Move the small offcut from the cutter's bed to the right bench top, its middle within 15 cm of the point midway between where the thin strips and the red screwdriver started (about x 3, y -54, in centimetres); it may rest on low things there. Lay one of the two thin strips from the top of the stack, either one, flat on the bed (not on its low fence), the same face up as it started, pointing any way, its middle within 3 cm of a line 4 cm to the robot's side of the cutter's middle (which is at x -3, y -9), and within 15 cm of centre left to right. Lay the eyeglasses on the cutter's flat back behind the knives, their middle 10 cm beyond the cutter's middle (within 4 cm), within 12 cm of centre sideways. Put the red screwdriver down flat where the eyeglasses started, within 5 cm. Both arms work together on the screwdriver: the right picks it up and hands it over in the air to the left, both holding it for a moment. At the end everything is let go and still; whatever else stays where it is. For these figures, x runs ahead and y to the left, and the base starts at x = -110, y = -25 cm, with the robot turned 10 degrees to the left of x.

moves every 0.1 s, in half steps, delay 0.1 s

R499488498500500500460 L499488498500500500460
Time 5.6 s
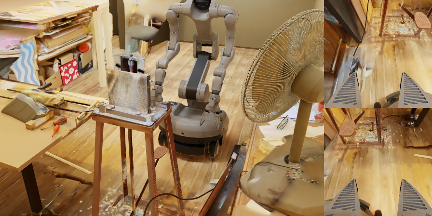C527 R482788770482587454407501538119e534682873 L584791730481587455408501539119e640682830 E500527

R498476494500500500460 L498476494500500500460
R498470494500500500460 L498470494500500500460
R498470494500500500474 L498470494500500500476
R498472494500500500484 L497472493500500500485
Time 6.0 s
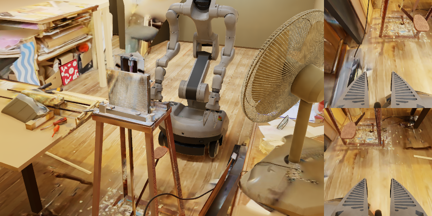C527 R482783769482587454407501538051e534682873 L584786729481587455408501539053e640682830 E500527

R498472494 L497472493
R497470493 L496468491
R497478493 L494476491
R498490494 L496488495
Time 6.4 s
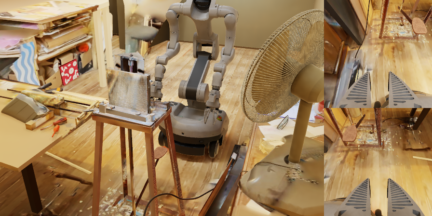C527 R482778768483587454407501538048e534682873 L583781728482587455408501539051e640682830 E500527

R499496498 L498496496
L498496496
L498498496
L498498496
hold
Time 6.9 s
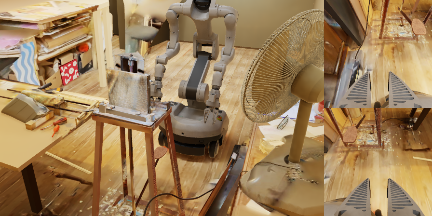C527 R482778768483587454407501538048e534682873 L583781728482587455408501539051e640682830 E500527

hold
L505494487498498501500e498500496
L520480449493490499500e491502482
L540458397488480498500e478504462
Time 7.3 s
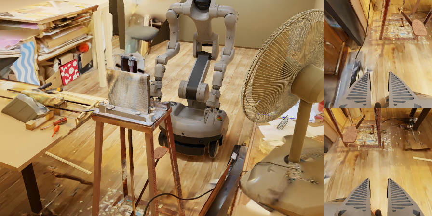C527 R482778768483587454407501538048e534682873 L585780725483587454407502538051e639682828 E500527

L553434355485470500500e467506440
L567412330483462500500e458502422
L576394320482456503500e450496408
L576378322481450508500e442488400
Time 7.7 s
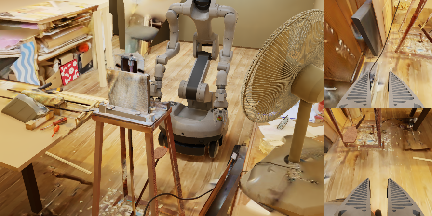C527 R482778768482587454407501538048e534682873 L602764691499581441401506509051e631682814 E500527

L573370334484448513500e437478394
L561370354488450518500e431468390
L543374377492452523500e429456389
L517380398496456528500e428446393
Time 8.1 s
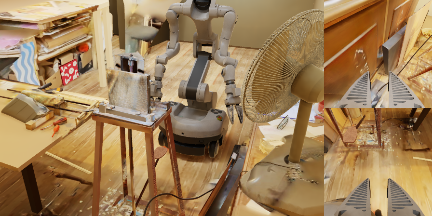C527 R482778768482587454407501538048e534682873 L619740662516577438404496471051e619676794 E500527

L492388417499462530500e431436399
L467394434502470532500e435430410
L447404448505478533500e440428421
L434412460504484531500e445428434
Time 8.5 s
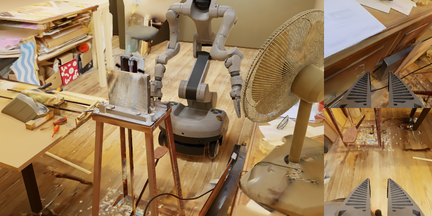C527 R482778768482587454407501538048e534682873 L618721650514582445417479448051e607665776 E500527

L427420469503490529500e451434449
L431432479504494524500e462442459
L444446484502498516500e473454470
L461466490502500510500e484472483
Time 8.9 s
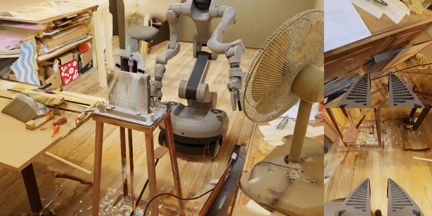C527 R482778768482587454407501538048e534682873 L607709646504585448425468442051e599654768 E500527

L481484497e495488493
L493494499
hold
hold
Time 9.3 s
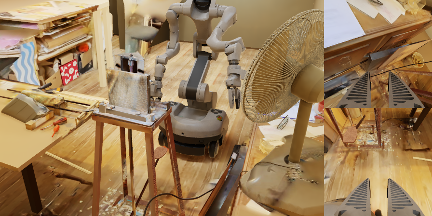C527 R482778768482587454407501538048e534682873 L604707645502586448425467442051e598651766 E500527

hold
L509494496498496501500e499496498
L539478484499484503500e495484489
L577456473496468506500e490464476
L606434468495456509500e485444467
L613422471496450510500e480426461
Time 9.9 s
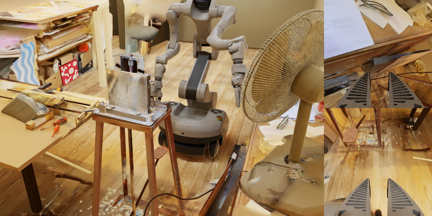C527 R482778768482587454407501538048e534682873 L619702642509586449440464429051e596644762 E500527

L614418482497446514500e477410460
L603424499500444515500e476398462
L586430515502446516500e474390467
L556438527503452518500e475386476
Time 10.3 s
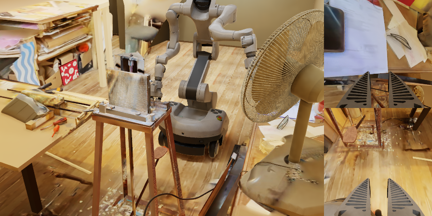C527 R482778768482587454407501538048e534682873 L641691644519589458476463410051e592627756 E500527

L529444534505460517500e476386484
L508448536508468514500e480390493
L493448531506476510500e483398500
L484454524504482509500e487414505
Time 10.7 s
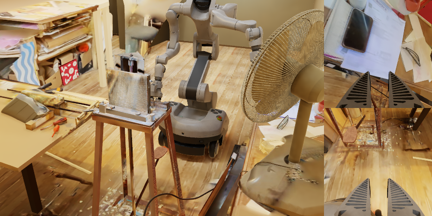C527 R482778768482587454407501538048e534682873 L645686653519593469500468405051e588609753 E500527

L483460516503488507500e490434506
L492472507502494504500e496458506
L499486503e497482503
L504494500
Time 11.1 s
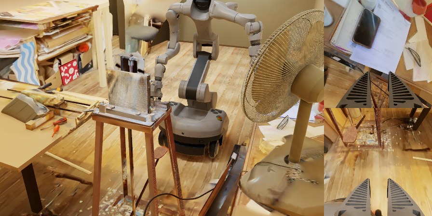C527 R482778768482587454407501538048e534682873 L642680656516595472508471405051e586597754 E500527

L505498502
L505500502
L505500502
L505500502
hold
R482478466491504499500e495502489
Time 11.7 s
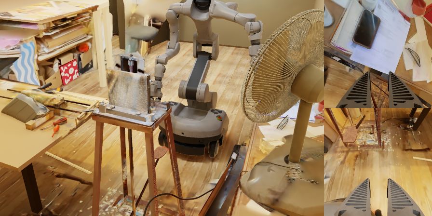C527 R482778768482587454407501538048e533682871 L642680656517595472508471405051e586597754 E500527

R435414382468512500500e480504456
R369314284437522500500e464504417
R404356345454514499500e472502438
R376288328440518501500e466496421
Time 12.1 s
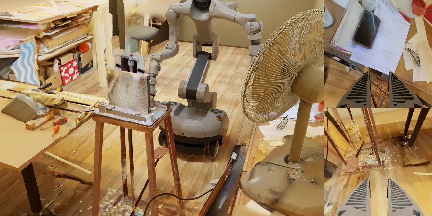C527 R464754740477571433412514545048e529682861 L642680656517595472508471405051e586597754 E500527

R408342380454514499500e475496443
R354232354432522504500e463486414
R398306403450516499500e472488438
R349198406430522503500e461476414
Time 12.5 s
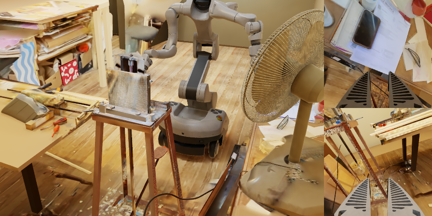C527 R440712715467540415418533547048e523681848 L642680656517595472508471405051e586597754 E500527

R397290445450516499500e471482440
R361204466432524504500e465470424
R407302488452516500500e477478449
R385252519443520504500e470468437
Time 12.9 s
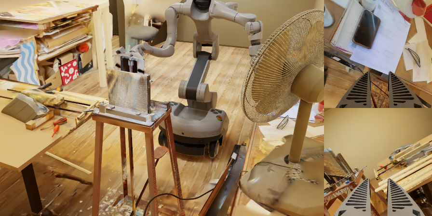C527 R418669708456508411424550542048e517677836 L642680656517595472508471405051e586597754 E500527

R374238547437522500500e468462431
R402286551449518501500e474468446
R465410521478506500500e490484476
R493480505
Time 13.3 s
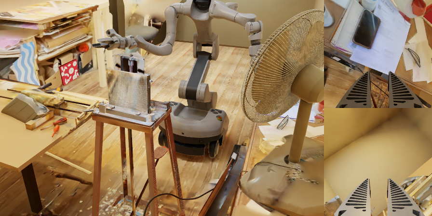C527 R398627715445478419429563531048e512671826 L642680656517595472508471405051e586597754 E500527

hold
hold
hold
hold
hold
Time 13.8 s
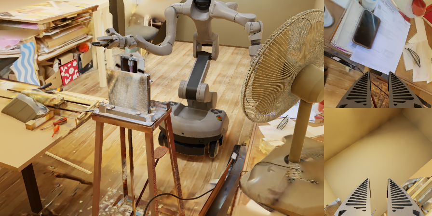C527 R398626715445477420429563531048e512671825 L642680656517595472508471405051e586597753 E500527

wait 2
B505501498
B510503496
B514504496
B518505495
B520505494
